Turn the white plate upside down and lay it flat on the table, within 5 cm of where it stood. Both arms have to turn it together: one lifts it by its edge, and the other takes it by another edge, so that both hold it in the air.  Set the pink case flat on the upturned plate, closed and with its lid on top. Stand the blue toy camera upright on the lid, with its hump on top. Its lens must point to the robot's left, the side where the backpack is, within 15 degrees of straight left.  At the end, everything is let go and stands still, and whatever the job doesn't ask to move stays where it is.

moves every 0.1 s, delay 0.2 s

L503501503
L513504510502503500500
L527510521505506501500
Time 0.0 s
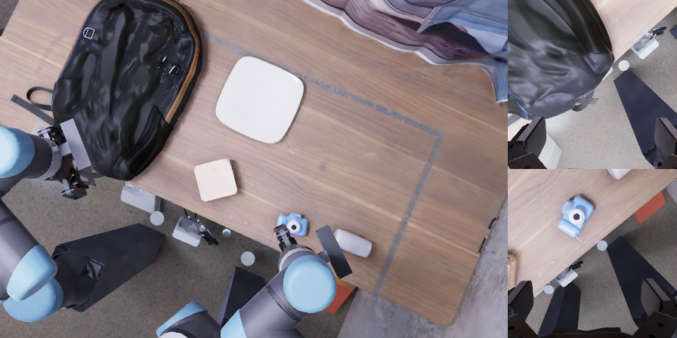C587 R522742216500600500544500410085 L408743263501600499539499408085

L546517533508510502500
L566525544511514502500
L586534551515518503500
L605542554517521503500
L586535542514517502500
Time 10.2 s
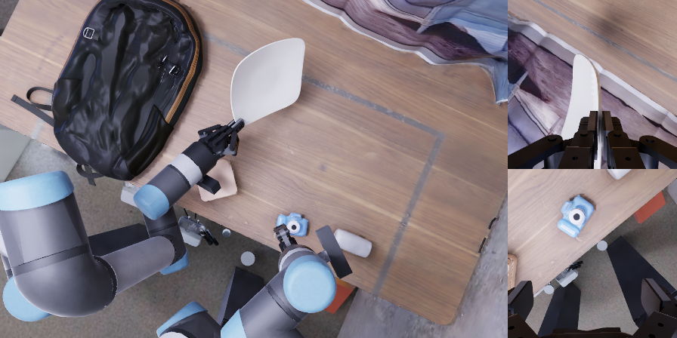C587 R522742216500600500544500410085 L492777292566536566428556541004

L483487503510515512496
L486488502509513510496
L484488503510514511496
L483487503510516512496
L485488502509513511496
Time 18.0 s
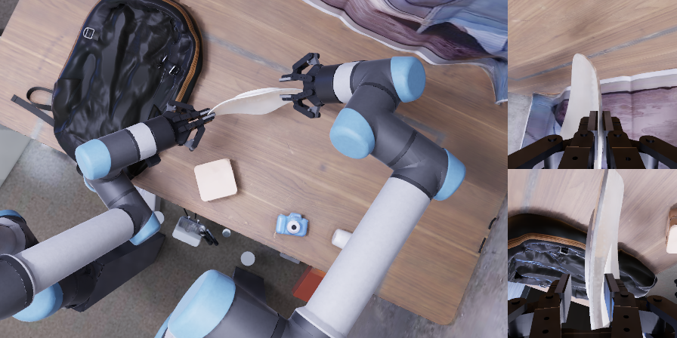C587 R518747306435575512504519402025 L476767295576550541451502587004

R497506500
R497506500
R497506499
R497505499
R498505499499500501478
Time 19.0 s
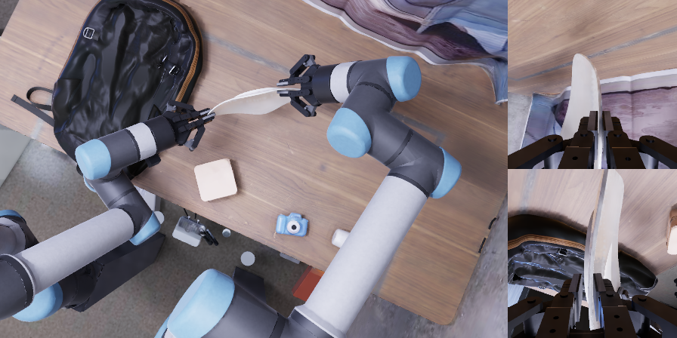C587 R517749307435575511504518402008 L476767295576550541451502587004

hold
hold
hold
hold
hold
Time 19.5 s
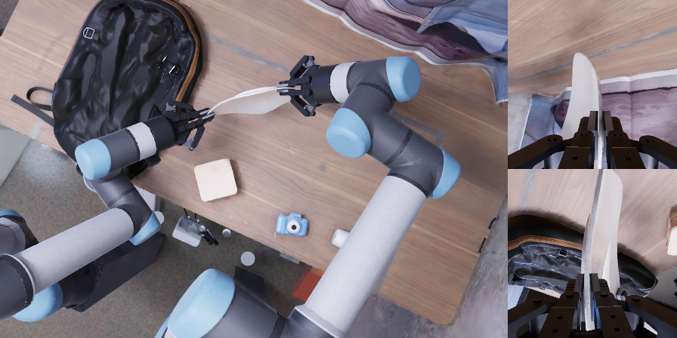C587 R517749307435575512504518402004 L476767295576550541451502587004

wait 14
L501499500500500500522
L501499500500500500522
L501499500500500500522
L501499500500500500522
L501499499500500500512
hold
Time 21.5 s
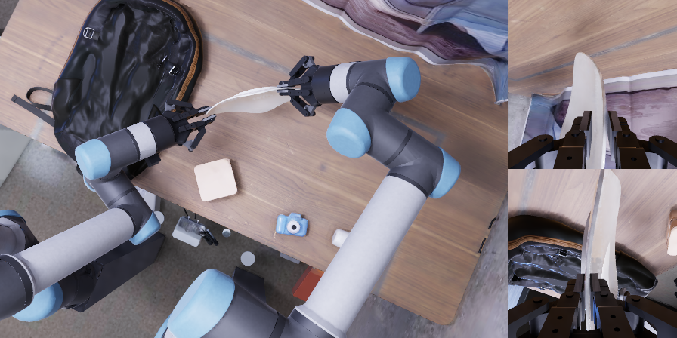C587 R517749307435575511504518402004 L476767295576550541451502587020

R499498499
R500498500
R500498500
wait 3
L498496499500500500510
L496491498500500500510
L494487498500500500519
L493484497500500500519
L492483496500500500521
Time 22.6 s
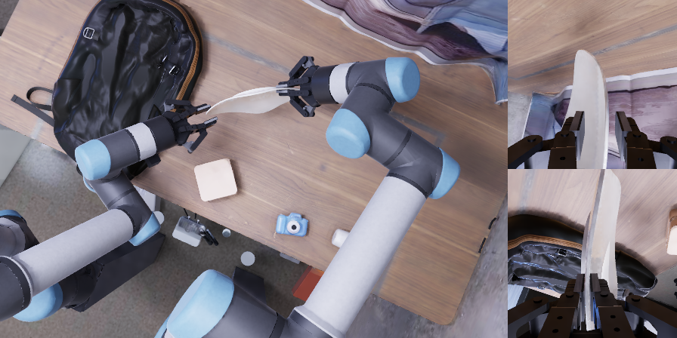C587 R517749306435575511504518402004 L476765295576550541451502587030

L491482496499500500520
R500506501505497501496 L492483496499500500522
R501512501510494503496 L492484496499500500520
R501515502513492503496 L493487497500500500512
R501519502517490504496 L493488497500500500520
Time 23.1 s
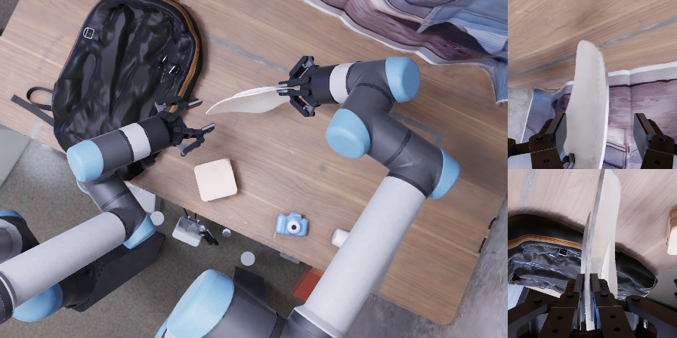C587 R517749307435575512504519402004 L474760294576550541451502587054

R502522502519490504496 L493488497500500500511
R502521502518490504496 L493489497500500500510
R502523501519490504496 L493488497500501500520
R502523501520489504496 L493488497500501500511
R502523501518490504496 L494489497500500500510
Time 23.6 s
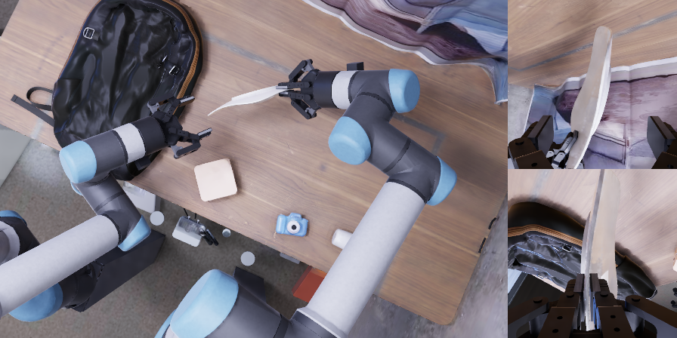C587 R517754307431570518513536407004 L472756293576550541451503587074

R502525502519489504496 L495492498500500500510
R502526502519489504496 L497495499
R502525502518490504496 L497498500
R502526502519490505496
R502527501519489505496
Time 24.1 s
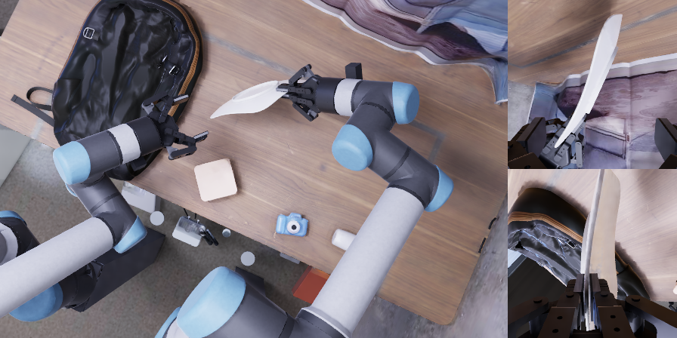C587 R517760308425562523522556420004 L471752292577550541451503587085

R501525501518490505496
R501526501519489505496
R501526501519489505496
R501525501518490504496
R502526501519490504496
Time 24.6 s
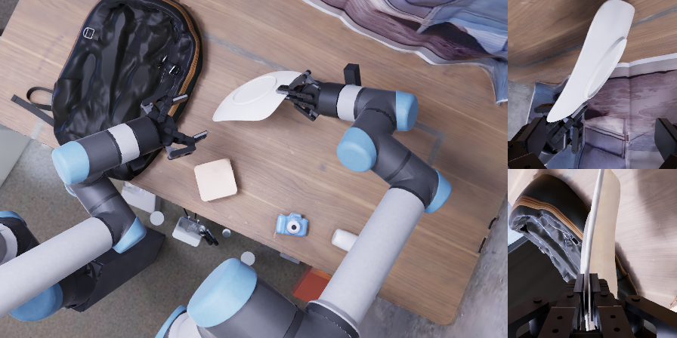C587 R517766309420555526526570434004 L471752293576550541451503587085

R502527501519489504496
R502526500518490504496
R502526501519490505496
R502526501519489505496
R502524501518490505496
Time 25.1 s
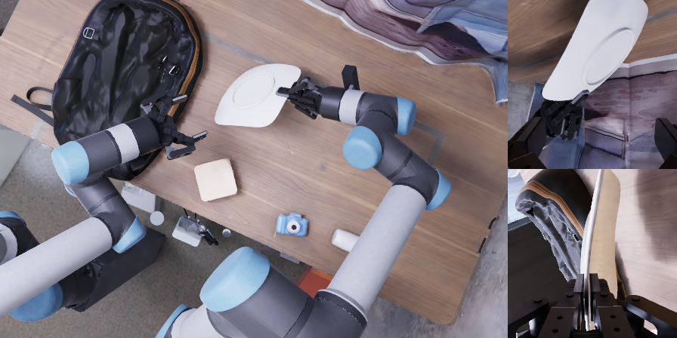C587 R518773309415546527530582452004 L470753293576550541451503587085

R502524501519490505496
R502525501519489505496
R502524501518490504496
R502525501518490504496
R502525501517491504496
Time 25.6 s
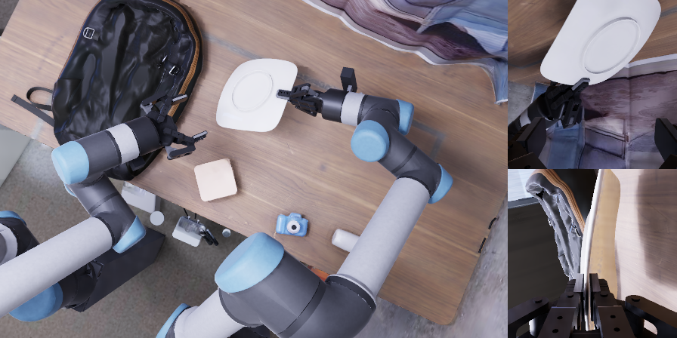C587 R518779310411537525530591473004 L470753293576550541451503587085

R502522501514492503496
R502522501510495503496
R501523500507496502496
R501521500504498501496
R501520500
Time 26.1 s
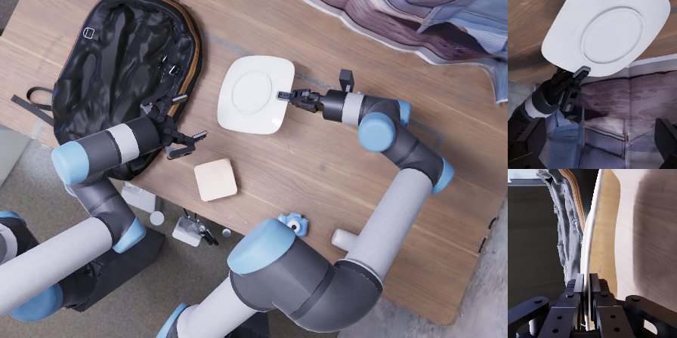C587 R518785310407530523528595490004 L470753293576550541451503587085

R502518499501500500514
R503518499
R505519498499500497508
R507520497498500496508
R508522497498500494507
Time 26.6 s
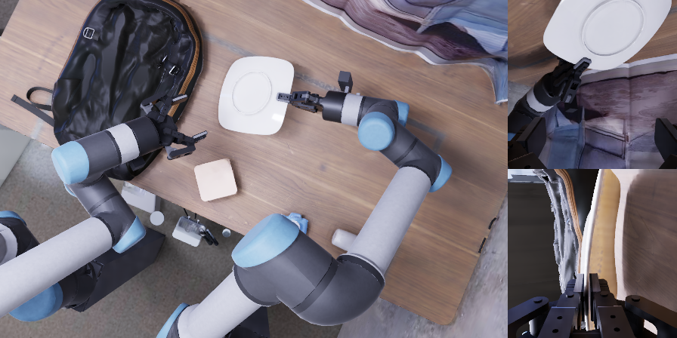C587 R518790311407529522528596494008 L470753293576550541451503587085

R509523496497500493500
R509524496497500492508
R508525496497500491509
R508525496497500491509
R507524496497500491508
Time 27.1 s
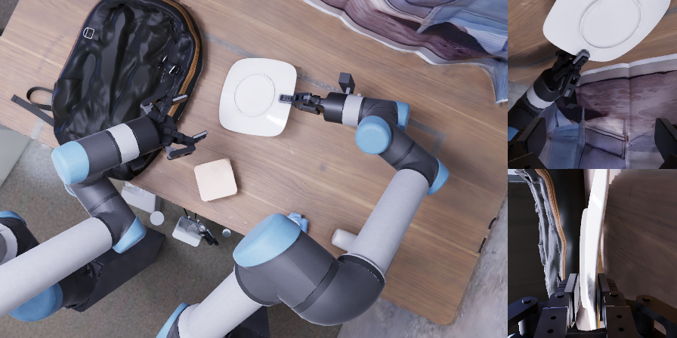C587 R521795310409535522534594492017 L470753293576550541451503587085

R506523497498500491507
R505523497498500491506
R504522497498500491506
R504522498498500491500
R504520497498500492500
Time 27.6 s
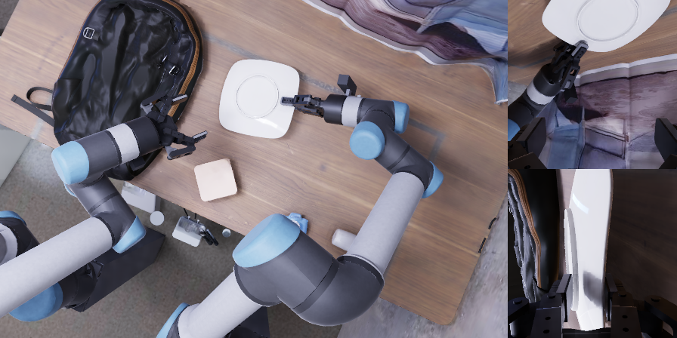C587 R523802309413544521543590490026 L470753293576550541451503587085

R505519497498500492500
R509514496498500494500
R512510495499500496500
R515506495
R517504494
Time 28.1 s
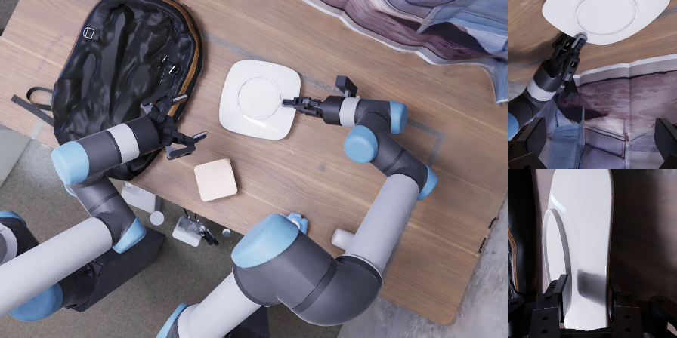C587 R525807309417552520550586488030 L470753293576550541451503587085

R519503494
R519502494
R518500494499500500505
R517497495499500500505
R515493495499500500511
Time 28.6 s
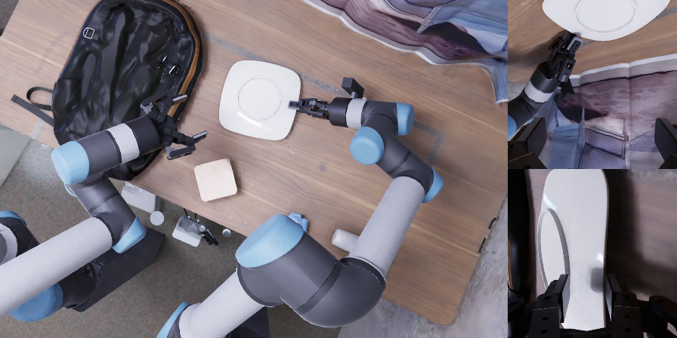C587 R530807308418553520552585488030 L470753293576550541451503587085

R513490495500500501511
R511486496500500501519
R509483497500500500518
R507481497500500500514
R505484498500500500512
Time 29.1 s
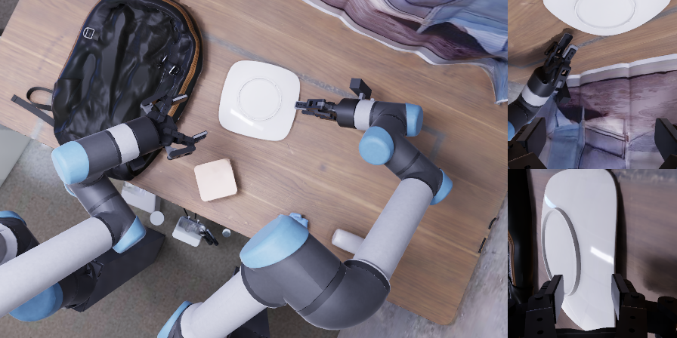C587 R534805307417553520551585488040 L470753293576550541451503587085

R504485498500500500520
R503486498500500500516
R503486499500500500516
R503486499500500500516
R502487499500500500506
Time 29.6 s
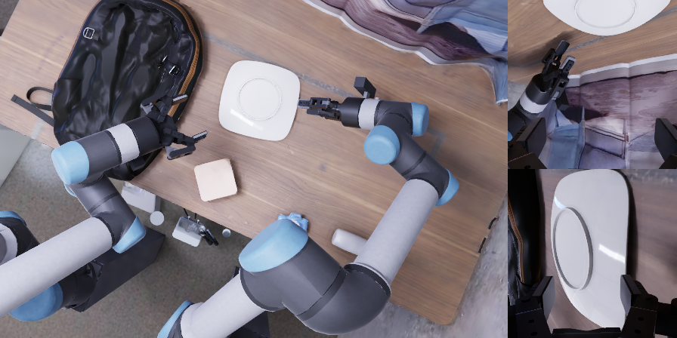C587 R535800306417553520551585487058 L470753293576550541451503587085

R502488499
R502490499
R502491499500500500516
R502491499500500499516
R502492498500499499516
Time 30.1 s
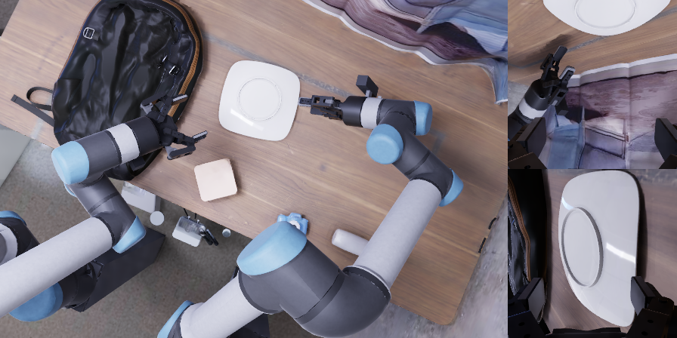C587 R535796306417553520551585487068 L470753293576550541451503587085

R502493498500499499516
R502493499500500500507
R502494499
R502494499
R501495499
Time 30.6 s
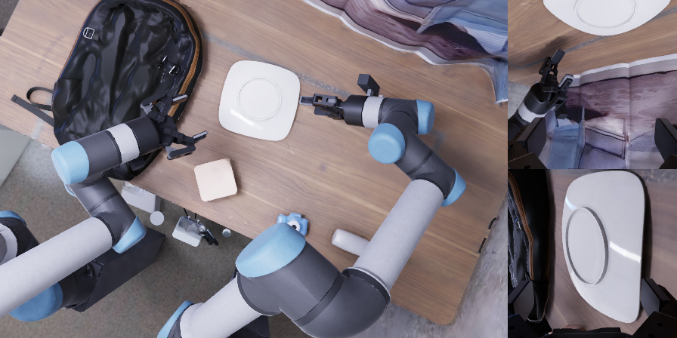C587 R535793306417553519551585487084 L470753293576550541451503587085

R501495499
R501496499
R501496499
R502496499
R502496499
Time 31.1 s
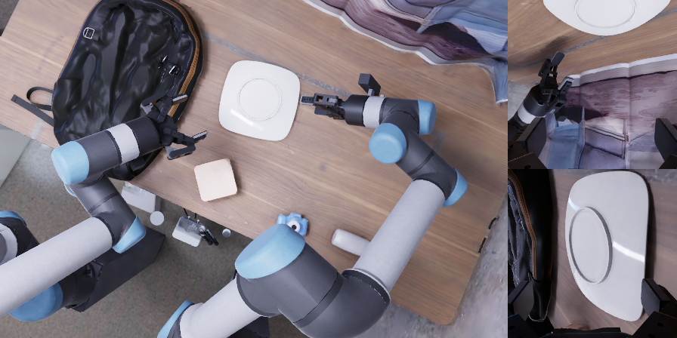C587 R536792306417553520551585487085 L470753293576550541451503587085

R502496499
R502496499
R502496499
R501496499
R501497499
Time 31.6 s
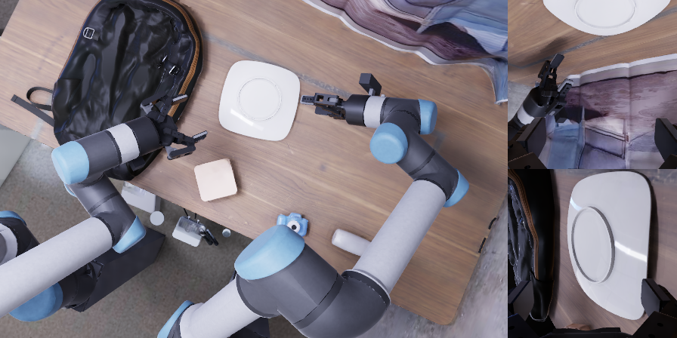C587 R536791306417553520551585487085 L470753293576550541451503587085

R501498499
hold
hold
hold
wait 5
R497500499501498499500
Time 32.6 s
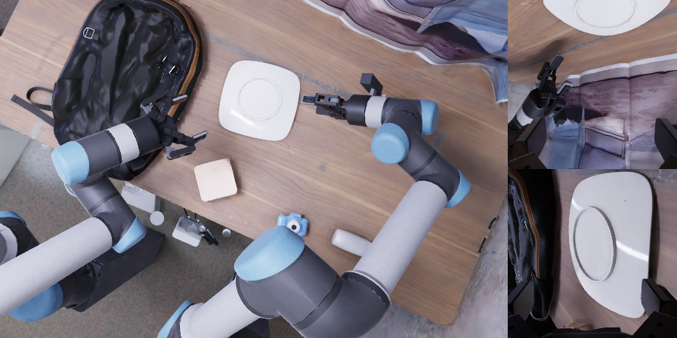C587 R536790306417553520551585487085 L470753293576550541451503587085

R489500493504495495500
R478501485509490491500
R464502474514484485500
R450504462520477479500
R439506450524471474500
R431508439528466470500
R427511430530462467500
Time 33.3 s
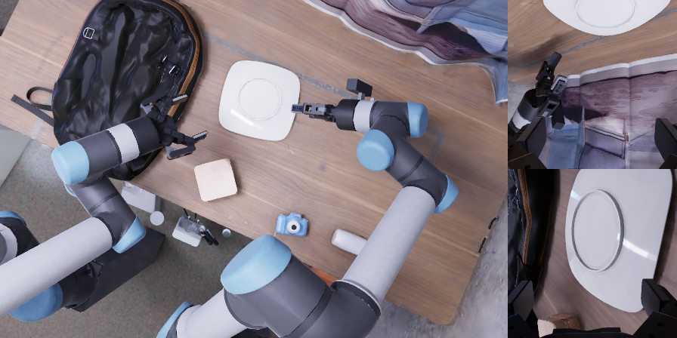C587 R529790300422560516561579503085 L470753293576550541451503587085

R426514422531459465500
R427516416531458464500
R431518413529458464500
R438519413527460465500
R445519418524463468500
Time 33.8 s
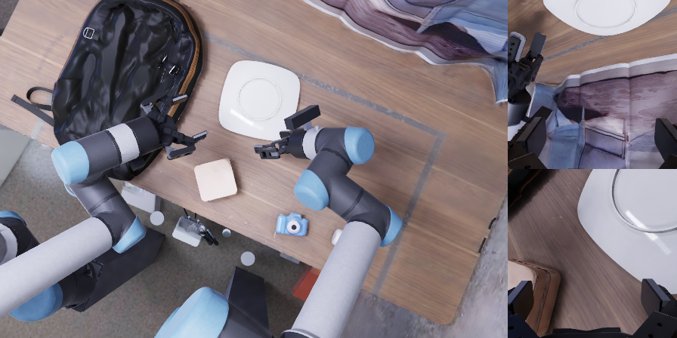C587 R508793280441580511573547550085 L470753293576550541451503587085

R454517426521468471500
R464515437517474476500
R474511453512481483500
R483508469508488489500
R490505482504493494500
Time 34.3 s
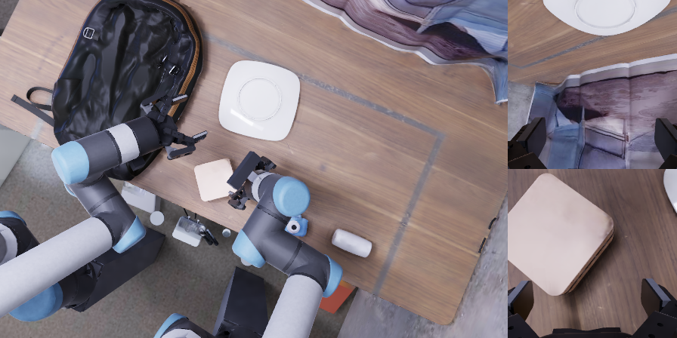C587 R492798255466593516556506583085 L470753293576550541451503587085

R494503490502496497500
R496502495
R497502497
R498502499
R498501499
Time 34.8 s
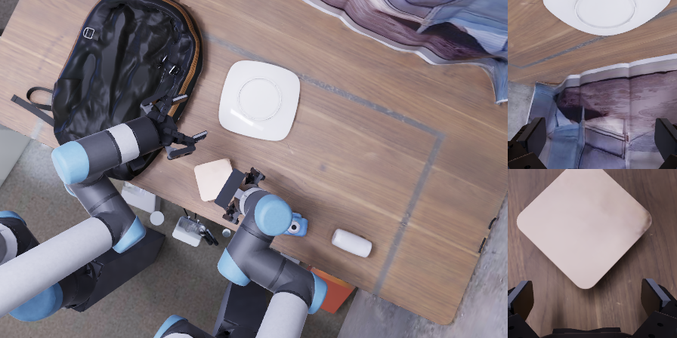C587 R490799250470594517551500586085 L470753293576550541451503587085

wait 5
L501501499499500500500
L501503499497499500500
L502506498493498500500
L502510497489496500500
L503515496484494499500
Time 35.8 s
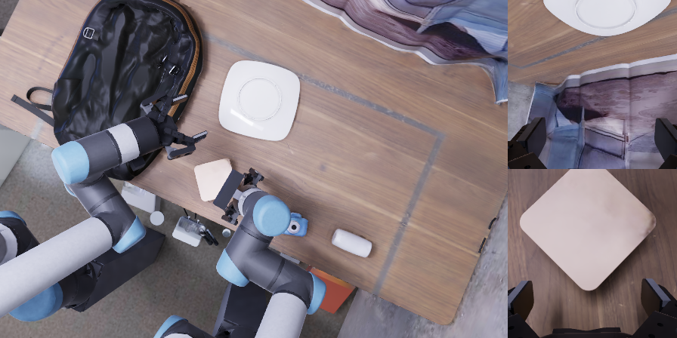C587 R489799250470594517550500587085 L471753293576550541451503587085

L504519494479491499500
L504523493475489498500
L504527491471486499500
L504531490467484499500
L504534488464481499500
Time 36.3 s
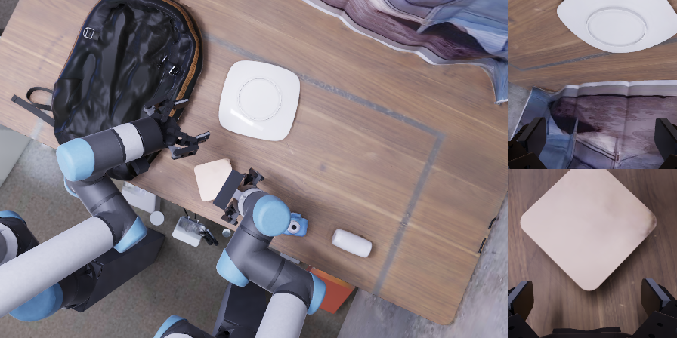C587 R489799250470594517550500587085 L471758291574556537445519581085

L503536486462479500500
L502537485460476501500
L501539483458474502500
L499539482457472503500
L498540480457470504500
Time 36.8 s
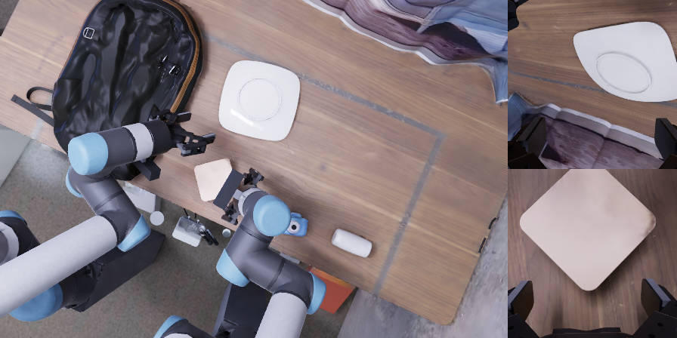C587 R489799250470594517550500586085 L472768288568568528431545557085

L496539479457468505500
L495539478458466507500
L493538477459464508500
L492536476460463510500
L491534475461463511500
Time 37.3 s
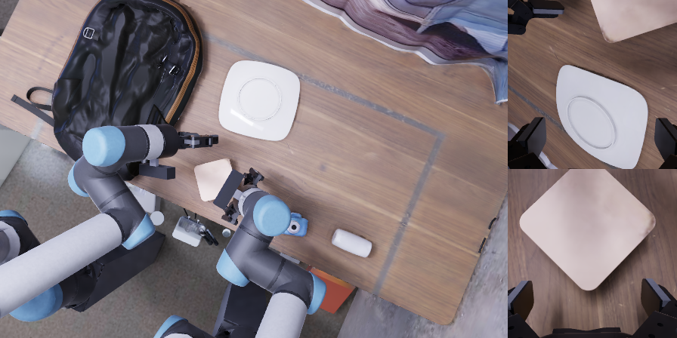C587 R489799250470594517550500586085 L471781282557581513418557503085

L490532475463463512500
L490530475466464512500
L489527476468465513500
L489525477471466513500
L489522478473468513500
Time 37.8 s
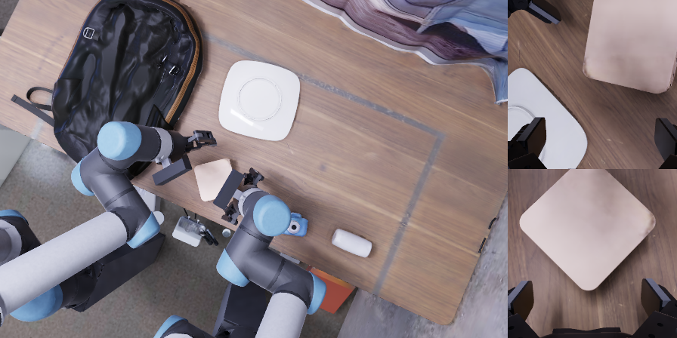C587 R489799250470594517550500586085 L468791274544590499421539452085

L489519480476470513500
L490517482479473512500
L491514484482476512500
L492511486486480510500
L494509489489484508500
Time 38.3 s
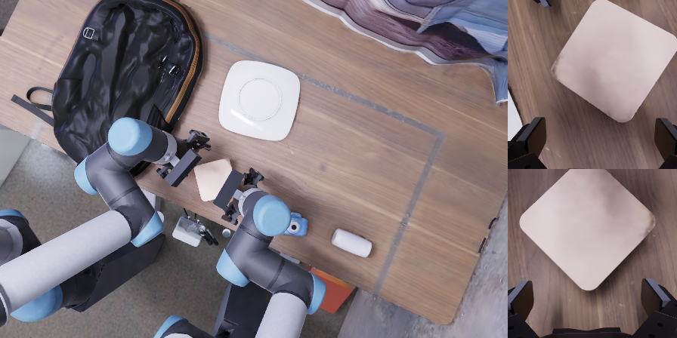C587 R489799250470594517550500586085 L465796269535593488436515425085

L496506492492489506500
L498504494495493504500
L499502496497496502500
L500501498
hold
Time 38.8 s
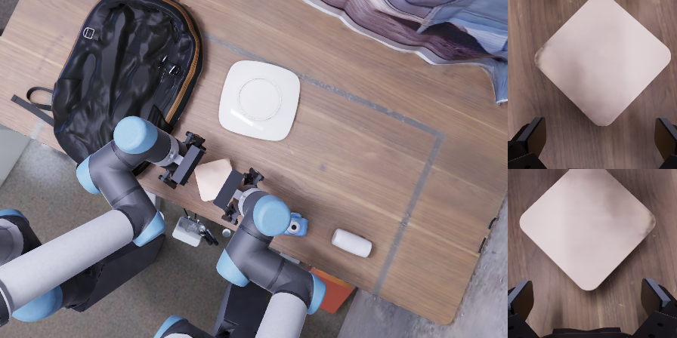C587 R489799250470594517550500586085 L463799266530594483448501414085

hold
hold
hold
hold
R500505501500500500473 L501504499500500500473
R499510501500500500473 L501509499500500500473
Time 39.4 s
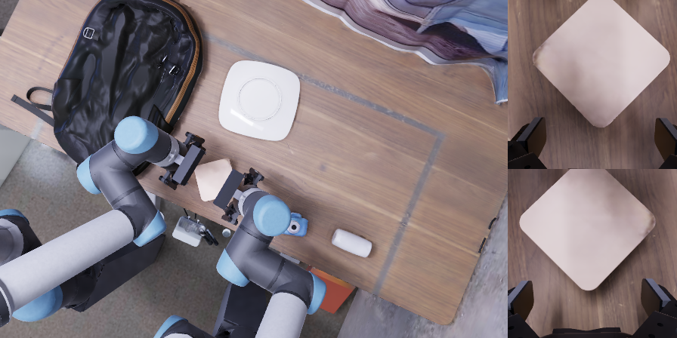C587 R489799250470594517550500586085 L463799265530594483449500414085

R498515501500500500473 L502514499500500500473
R497518501 L502518498
R497520501500501500484 L501520498500500500485
R497521500 L501521498
R497521500 L500521498
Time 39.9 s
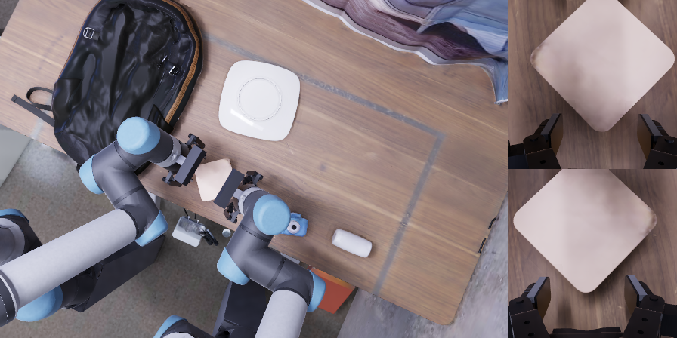C587 R489803251470594517550500586058 L464802265530594483449500414058

R497521500 L500521498
R497521499 L499521499
R497521499 L499522499
R498521499 L499522499
R498522499 L499522499
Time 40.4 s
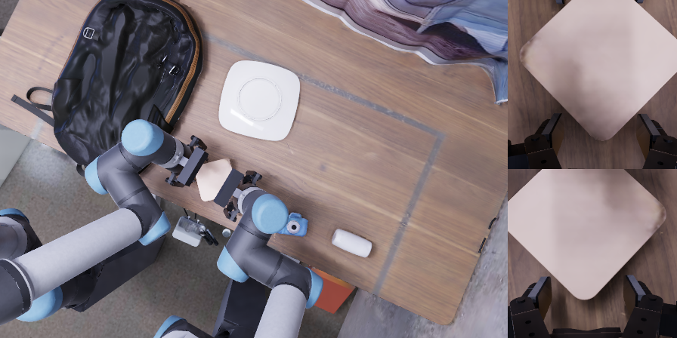C587 R489809251471594518551500586058 L464808265530594483449500414058

R497517500 L500517498
R496512500 L501512497
R495507500 L502507497
R494504501 L503504497
R494503501 L503502497
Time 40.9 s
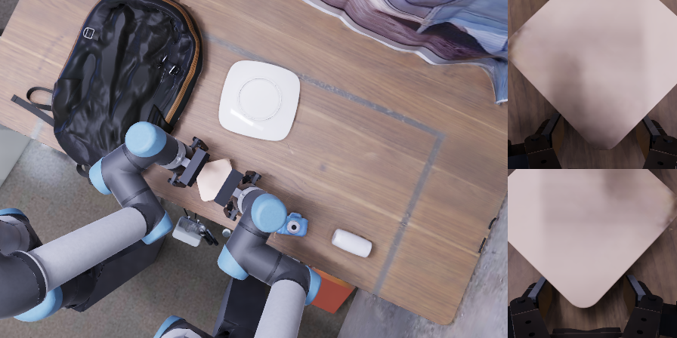C587 R488813251471594518551500586058 L465813265530594483449500414058

R494502501 L503501497
R494502501 L504501497
R493501502 L505500496
R493499502 L505499496
R493498502 L504497496
